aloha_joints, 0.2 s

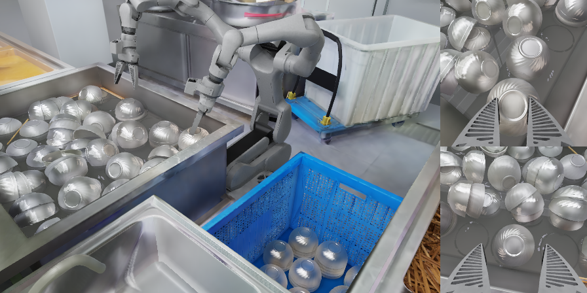R joints 87 -42 -160 -70 100 -74 37, 541 -446 832, 30 5 -95, 17 -99 0, 119. L joints -73 24 133 -91 -118 55 -21, 539 22 774, 21 -32 -92, -82 -57 1, 59. Camera 1341 890 1484, -61 -55 -56, -67 74 0
[-1.268, 0.424, 2.316, -1.583, -2.068, 0.964, -0.359, 0.50, 1.514, -0.731, -2.797, -1.222, 1.737, -1.293, 0.642, 0.99]

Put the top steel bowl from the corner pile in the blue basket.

[-1.289, 0.412, 2.305, -1.550, -2.050, 0.990, -0.397, 0.38, 1.514, -0.731, -2.797, -1.222, 1.737, -1.293, 0.642, 1.00]
